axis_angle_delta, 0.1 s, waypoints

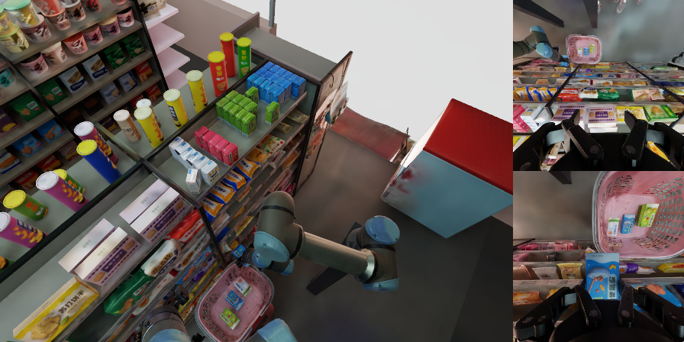R 445 10 -370, 44 -1 -90, 3 100 0, 62. L 382 358 314, 48 1 -88, -1 100 0, 88. Camera 159 252 1055, 33 -41 -85, -78 -62 0

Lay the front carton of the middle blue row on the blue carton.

right position: -2.5 12.2 -8.8; rotation: 0.00 0.99 -0.15 3.3; gripper: 4.5
